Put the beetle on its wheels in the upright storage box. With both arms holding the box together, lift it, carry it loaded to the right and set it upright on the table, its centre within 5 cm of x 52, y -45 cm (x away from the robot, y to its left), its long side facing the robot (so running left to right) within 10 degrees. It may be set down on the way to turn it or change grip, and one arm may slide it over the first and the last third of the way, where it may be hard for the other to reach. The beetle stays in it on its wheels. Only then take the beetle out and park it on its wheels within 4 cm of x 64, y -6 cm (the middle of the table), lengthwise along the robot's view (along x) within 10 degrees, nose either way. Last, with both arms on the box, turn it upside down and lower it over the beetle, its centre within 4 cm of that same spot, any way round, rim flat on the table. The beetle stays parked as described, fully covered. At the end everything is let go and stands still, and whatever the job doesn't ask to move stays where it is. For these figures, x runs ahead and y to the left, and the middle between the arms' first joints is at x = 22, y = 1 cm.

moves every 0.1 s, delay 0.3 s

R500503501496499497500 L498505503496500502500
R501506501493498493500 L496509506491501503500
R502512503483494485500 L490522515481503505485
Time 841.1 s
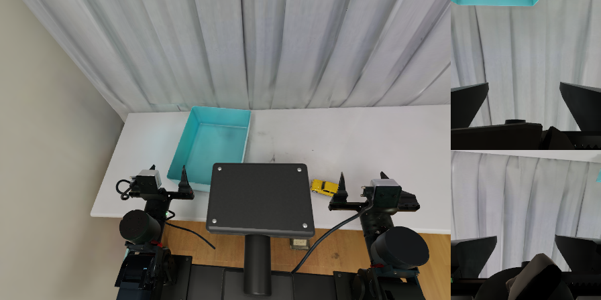C559 R565636311508509599401508507085 L442635322508507599400498508085

R502518504475491478500 L486532523473505507485
R502527505468484474500 L480545527470507503479
R504533505464478472500 L476551527471509499486
R505538506463470477500 L476550521478509495485
R506540505463465483500 L480546516484508493491
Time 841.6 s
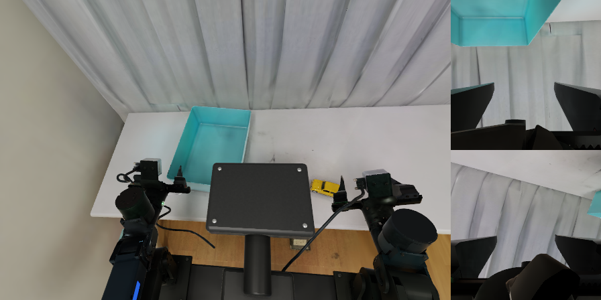C559 R567644312504540592405531491085 L436650330509544589401497512065

R507545504467459494494 L488531509491506494493
R508548504470455503494 L492519506495505496500
R507548502480457514495 L498507504499504498500
R506545500489462522500 L501502502
R502532497495474521500 L502500501
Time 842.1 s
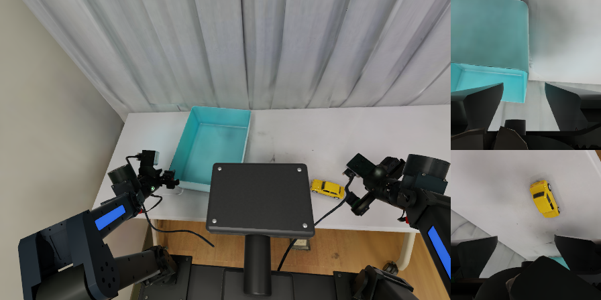C559 R573665316476585546434520428080 L427671336521567572402511518048

R497519496499483516500
R494505498501491510500
R494500497500496506500
R494498497499499504500
R495499497498500504500
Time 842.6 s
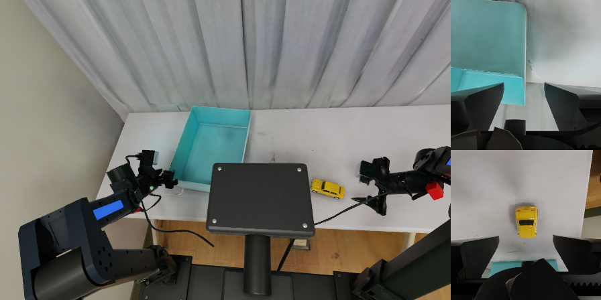C559 R577680317443579523463501407078 L427671336523566571403511520048

R495499497498500504500
R495499497498500504500
R496499498
R498500499
hold
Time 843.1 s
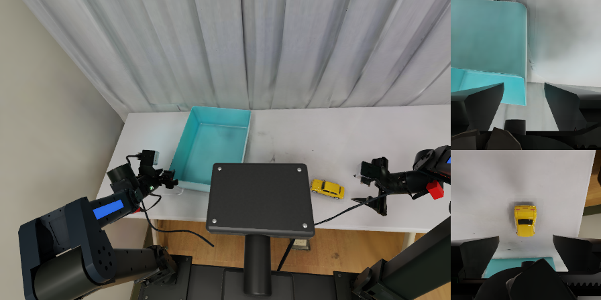C559 R576679316441577523465500406078 L427671336523566571403511521048

hold
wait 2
R495506501
R491511502
R483522505500501500500 L501504505500500500494
R478529508 L502509510500500500494
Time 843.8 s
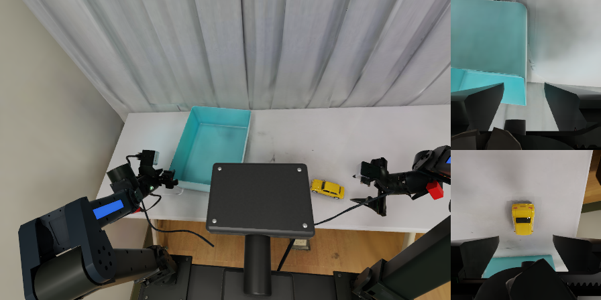C559 R576680316440577522465499406078 L427671336523566571403511521048

R475533511501502499495 L504515519500499500487
R476533512501503499495 L504520525500498501490
R482526511501503499500 L503517522501498501490
R488518509501503499500 L500516514499498501494
R495509506502502500460 L498513504497497501470
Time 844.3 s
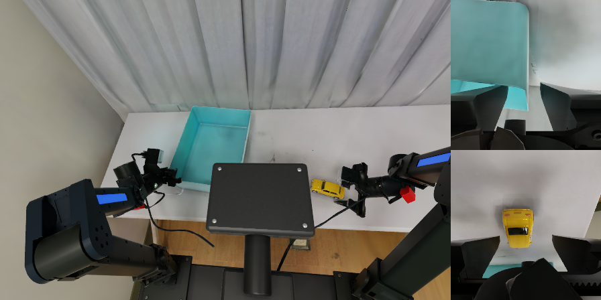C559 R565693319440577521465498406074 L430676343525565571403512523033

R498503503501501500460 L498510497496497501472
R500501501501501500471 L497508495496497501486
R499501499500501500488 L500506495
R499500500500501500488 L500506495497499499500
R500500499499501500488 L500506495497499499500
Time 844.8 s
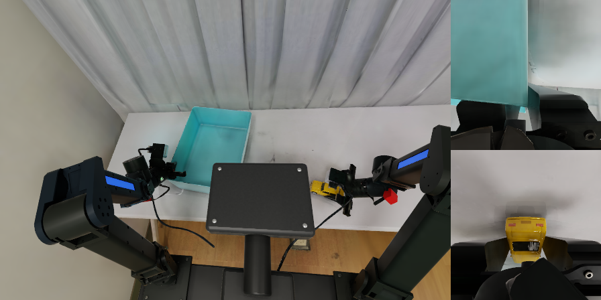C559 R562697321440577524463500407043 L430679348523565573403510522002

L501505496
L500505496
L500505496
L500503497
L501503497
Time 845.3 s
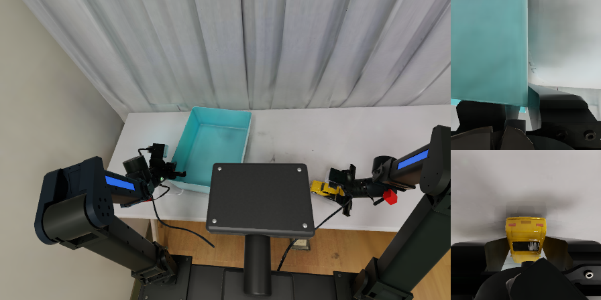C559 R562698321440576524462500407043 L430679348523565573403510522002

L501503497
L501502498
L501502498
L501502498
L501502498
L501502498
L501502498
L500502498
L500502498
L501502498
L501502498
L500502499
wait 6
R500493500
R500486500
R499466502
R499449504
R497435506503499502490
R495429505502498502490
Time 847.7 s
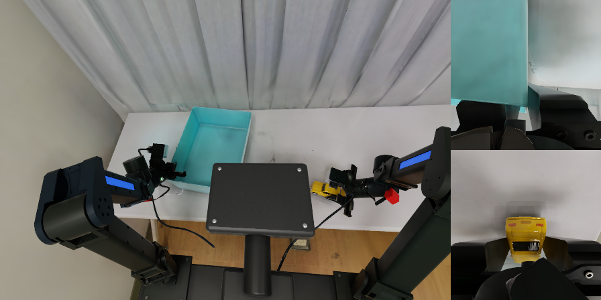C559 R562693319441578522462497407043 L430679348523565573403510522002

R478442510501493502490 L501501502500502500499
R463459515501488502490 L502501505500505500499
R452480520500485503490 L505500514500513500499
R451490525501485503490 L508500520500520501499
R449496526501484503490 L514500526501526501499
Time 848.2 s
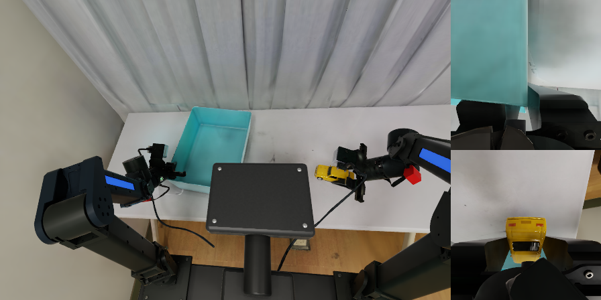C559 R555666324440578517471499404043 L430679348524565572403511523002

R448496527502484503490 L518501528501529501499
R448495527502484503490 L523500529501531501499
R448495526502484503490 L527501529501531501499
R448496525501484504490 L531500529502531501499
R447497524501483504490 L532501529502531501499
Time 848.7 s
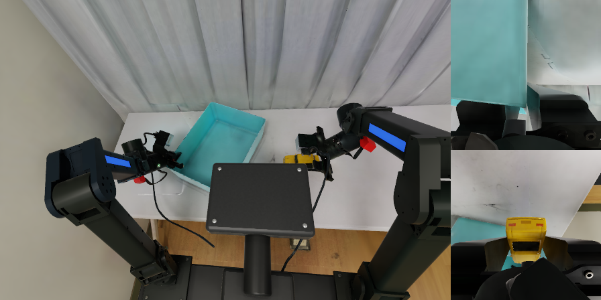C559 R533665335438579499499498400043 L435679361549565558418512555003

R447496524501483504490 L531501525502527502499
R447496523500483504490 L528501521502524502498
R448503520500484504490 L520501515503517502498
R449511515499485503490 L513501511503511501498
R454527510499490503490 L506501508503506501498
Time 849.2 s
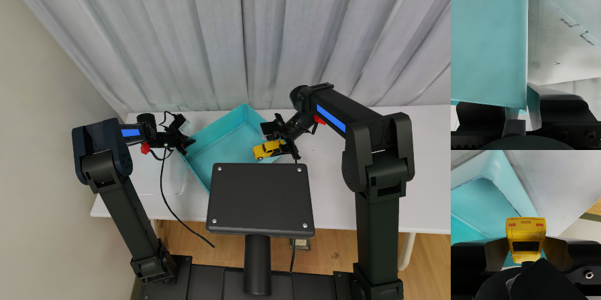C559 R509665349441579483526498404043 L449680373569565531449513585003

R459539504498494503490 L504501506504504501498
R465548504499498503490 L503501506504502502498
R469550503500501504490 L502501506504502502498
R479543505501501504490 L502502506504501502498
R487538506502501505490 L502502506504501502498
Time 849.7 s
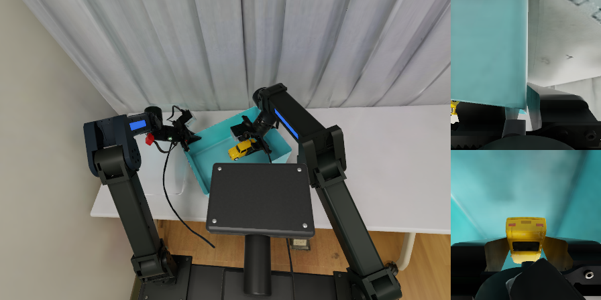C559 R490681353445579471542496409043 L452680375572565525457514589003

R493526506501501504490 L501501506503501501498
R494515506502501505490 L501501506503501501498
R495507506502501504490 L501501505503501501498
R497506505 L500501504
R498505505502500501516 L500501504
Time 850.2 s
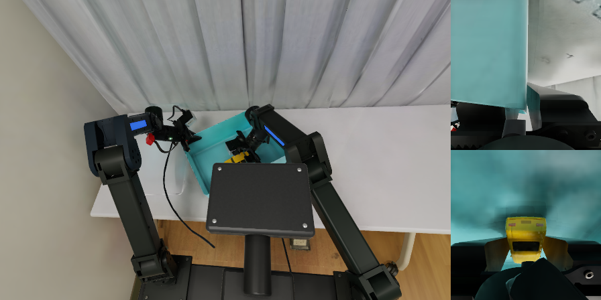C559 R485697353443577471541496409043 L452680375572565525458512590003

R498505505502500501516 L500501504
R499505505502500500511 L500501504
R499505504 L500501504
R499505502 L500501504
R500504501 L500501504
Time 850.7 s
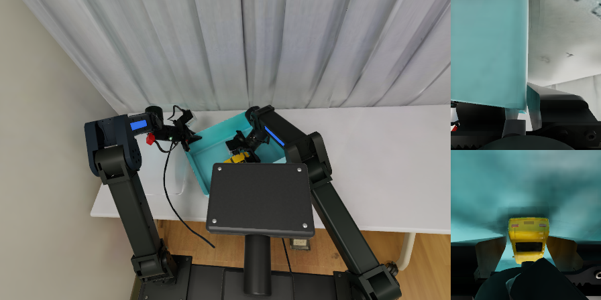C559 R484697354442577472541498409057 L452680375572565525458512590003

R501504501 L500501504
R501503500 L500501504
R501503500 L500501504
R501503499 L500501504
R501502499 L500501504
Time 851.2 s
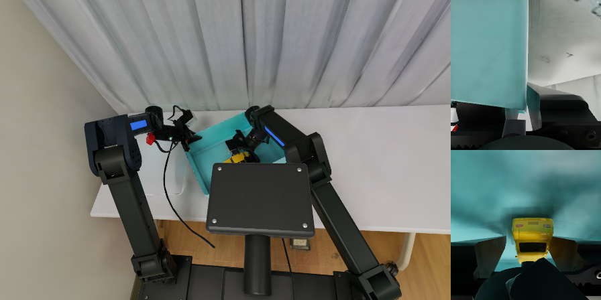C559 R484697355441576473541499409057 L452680375572565525458512590003

R501502500 L500501504
R502502500 L500501504
R502502500 L500501504
R501502500 L500501504
R502502500 L500501504
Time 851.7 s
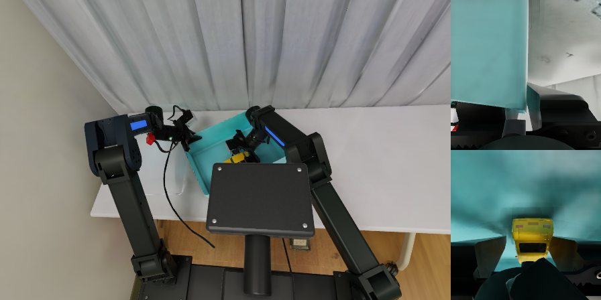C559 R484697355441576473541499409057 L452680375572565525458512590003

R502502500 L500501504
R502502500 L500501504
R502502500 L500501504
R501502500 L500501504
R501495500 L500501504
R502489500 L500501504
R504470501 L500501504
R505451500 L500501504
R514432500499501504500 L500501504
R523421501500501507500 L500501504
R532439510502516503500 L500501504
R536460517504531498500 L500501504
